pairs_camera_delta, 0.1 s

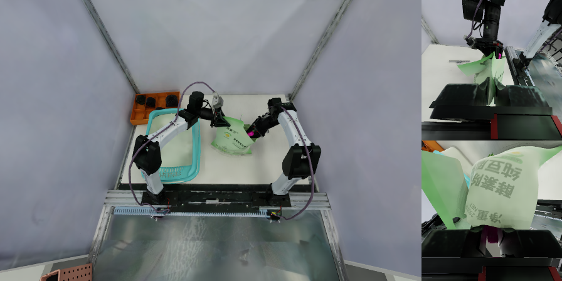R 187 -28 871, -62 33 71, 58 80 14, 20. L 90 -87 839, 98 18 3, -12 78 -62, 11. Camera 970, -3 -49 -87

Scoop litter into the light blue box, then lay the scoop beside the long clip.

R: position x=-9 y=-2 z=+8 rotation rx=+11.1 ry=-5.9 rz=-17.5 grip=-20 | L: position x=+2 y=+1 z=+0 rotation rx=+2.0 ry=+0.7 rz=+0.2 grip=-11
